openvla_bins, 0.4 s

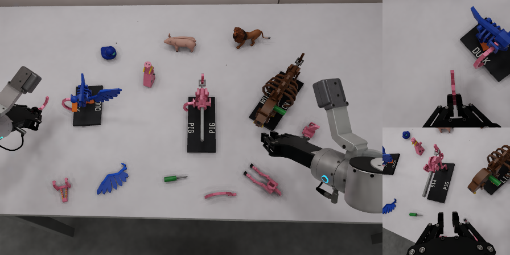R 158 19 696, -45 -27 85, 89 -13 43, 15. L -398 -40 888, 12 -24 96, 84 54 2, 5. Camera 848, -1 -41 -91

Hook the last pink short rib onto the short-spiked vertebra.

113 115 156 158 132 149 51 103 124 109 145 54 178 0
